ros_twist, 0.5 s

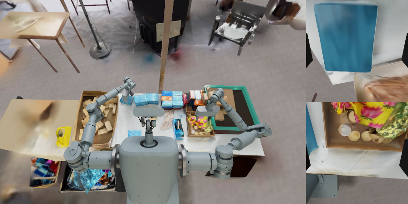R 377 -405 240, -3 0 -100, 4 -100 0, 88. L 653 240 113, 6 12 -99, -96 29 -2, 88. Camera -155 -38 1474, 49 2 -87, 1 -100 -2

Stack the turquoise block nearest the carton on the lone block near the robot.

right_twist: {linear: {x: 0.000, y: 0.000, z: 0.000}, angular: {x: 0.00, y: 0.00, z: 0.00}}
right_gripper: {position: 0.087}
left_twist: {linear: {x: 0.022, y: 0.013, z: 0.002}, angular: {x: -0.01, y: -0.01, z: -0.02}}
left_gripper: {position: 0.088}
